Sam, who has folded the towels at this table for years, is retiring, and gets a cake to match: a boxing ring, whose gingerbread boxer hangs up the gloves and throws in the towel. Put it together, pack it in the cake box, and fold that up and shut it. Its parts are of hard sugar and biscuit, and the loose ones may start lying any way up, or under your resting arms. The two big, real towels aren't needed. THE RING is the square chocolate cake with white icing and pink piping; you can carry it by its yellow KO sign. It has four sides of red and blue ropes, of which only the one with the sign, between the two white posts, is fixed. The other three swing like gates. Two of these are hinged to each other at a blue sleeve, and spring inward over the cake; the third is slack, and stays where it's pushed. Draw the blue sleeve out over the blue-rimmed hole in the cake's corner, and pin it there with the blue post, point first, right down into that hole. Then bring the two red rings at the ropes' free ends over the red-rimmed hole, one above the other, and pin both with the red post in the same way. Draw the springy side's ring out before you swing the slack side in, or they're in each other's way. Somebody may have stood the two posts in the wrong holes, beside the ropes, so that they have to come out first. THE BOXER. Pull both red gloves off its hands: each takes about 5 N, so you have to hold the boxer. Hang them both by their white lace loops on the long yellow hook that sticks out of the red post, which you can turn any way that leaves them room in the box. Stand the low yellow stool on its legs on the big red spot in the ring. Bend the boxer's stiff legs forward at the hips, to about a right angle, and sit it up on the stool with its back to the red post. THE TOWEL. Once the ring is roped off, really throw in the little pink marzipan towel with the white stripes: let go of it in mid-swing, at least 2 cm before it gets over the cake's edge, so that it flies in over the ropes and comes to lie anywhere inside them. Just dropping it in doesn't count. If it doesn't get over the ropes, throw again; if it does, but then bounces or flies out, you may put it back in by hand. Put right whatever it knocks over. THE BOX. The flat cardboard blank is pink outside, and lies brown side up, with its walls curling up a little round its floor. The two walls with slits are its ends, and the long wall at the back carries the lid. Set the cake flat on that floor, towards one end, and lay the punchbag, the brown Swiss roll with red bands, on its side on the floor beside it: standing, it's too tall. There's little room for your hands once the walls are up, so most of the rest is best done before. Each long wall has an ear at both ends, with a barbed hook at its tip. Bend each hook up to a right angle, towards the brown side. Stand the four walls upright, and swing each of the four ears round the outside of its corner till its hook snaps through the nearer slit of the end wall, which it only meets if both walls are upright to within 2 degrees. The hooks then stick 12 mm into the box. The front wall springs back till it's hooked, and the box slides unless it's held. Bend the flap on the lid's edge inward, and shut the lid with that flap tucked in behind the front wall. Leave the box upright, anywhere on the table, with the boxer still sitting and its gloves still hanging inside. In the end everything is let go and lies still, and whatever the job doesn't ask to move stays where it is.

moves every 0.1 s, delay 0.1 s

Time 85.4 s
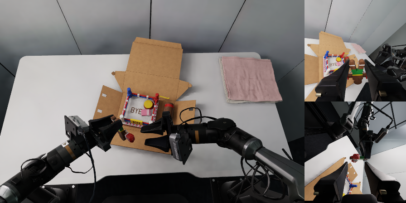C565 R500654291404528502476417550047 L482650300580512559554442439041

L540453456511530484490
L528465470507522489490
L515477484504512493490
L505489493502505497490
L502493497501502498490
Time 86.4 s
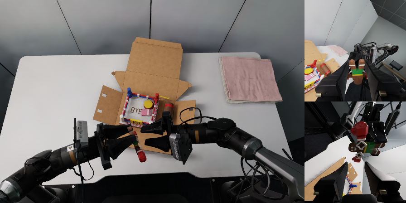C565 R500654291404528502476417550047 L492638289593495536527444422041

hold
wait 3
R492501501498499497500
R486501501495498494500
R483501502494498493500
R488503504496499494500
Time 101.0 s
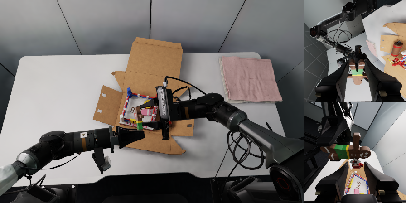C565 R494655308406534499486463592043 L498649291598513517481591536041

R495501504
R497500504
R499500504
R499500504
R499500504
R499500504
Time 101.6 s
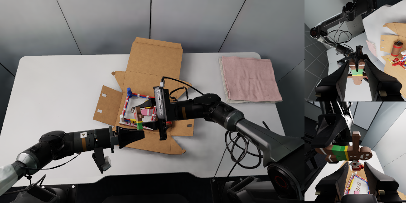C565 R492656308406534500486463592043 L498649291598513517481591536041

R500500503
hold
hold
hold
hold
R500500500500500500476
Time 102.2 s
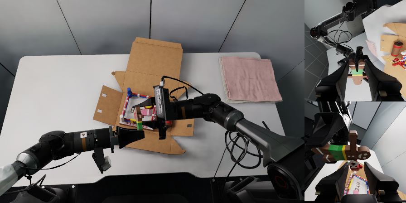C565 R492656309406534501488463592043 L498649291598513517481591536041

R500500500500500500476
R500500500500500500488
R500500500500500500490
R500500500500500500490
R500500499500500500490
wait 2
R499505501498500500490
R499509503497500500490
R498513505496500500490
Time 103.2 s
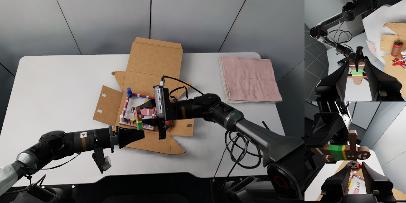C565 R492656309406534501488464592031 L498649292597514518480591536041

R498515505496499499490 L500499498
R498515504496499499490 L500497497
R499515504497499498490 L501495496
R500516505497500498490 L502494495502502498490
R500517506497501498490 L502493495502503498490
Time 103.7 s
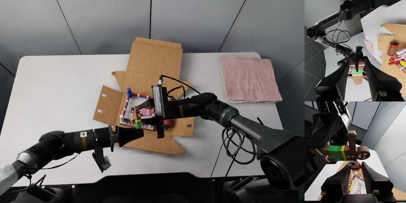C565 R491658310405532498487467594031 L497651293597516520478592533041

R500519507498501497490 L502493495502503498490
R501518506498501497490 L502493495502502498490
R502516505498501497490 L502493496502502498490
R502514505498501497490 L502494496502502498490
R501507502 L499504503
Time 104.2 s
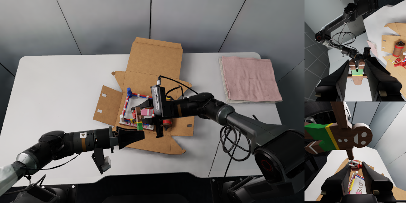C565 R491663311406534498487469594031 L498646290599509514486591539041

R501503500 L497512508497496504490
L497512508497496504490
L497511508497496504490
L497509506498497503490
L498507504498498502490
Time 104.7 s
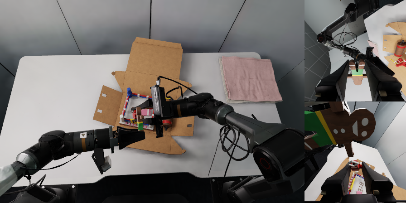C565 R491663311406534498487470594031 L498647291598512516483591538041

L499505502
L499504501
L499503500
L499502500
hold
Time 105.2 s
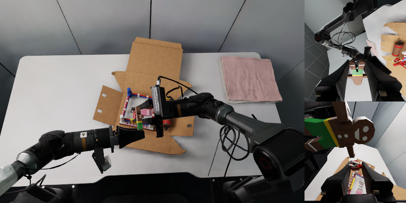C565 R491664312406534498487470594031 L498648291598513517482591537041

hold
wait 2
R516512511495507496490
R531525522490514492490
R543535530485520490490
R547538532483522489490
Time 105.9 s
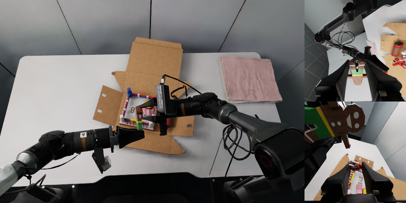C565 R498669317408540505496477597031 L498649291598513517481591537041

R549539531483523490490
R550540529483523490490
R551540528483523491490
R551539527483523492490
R551539526483522493490
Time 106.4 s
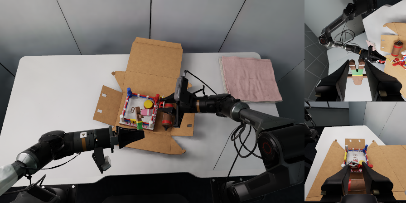C565 R518684331419554522526498597031 L498649291598513517481591537041

R552539525483522493490
R540536521487519494490
R526532519490515495490
R505527517495509497490
R490523516498505499490
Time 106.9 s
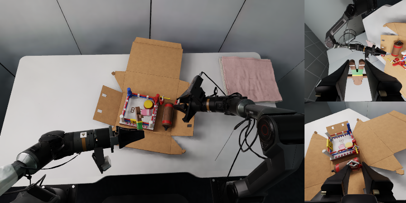C565 R533699338430565529548513587031 L498649291598513517481591537041

R488513512
R492505508
R497500506
R499499505
R499498504
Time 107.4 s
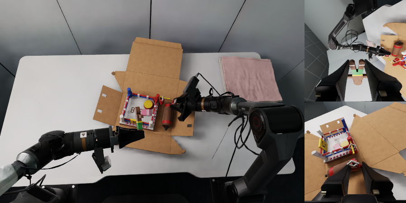C565 R530703340430566529549514586031 L498649291598513517481591537041

R499498504
R499499503
R499499503
hold
hold
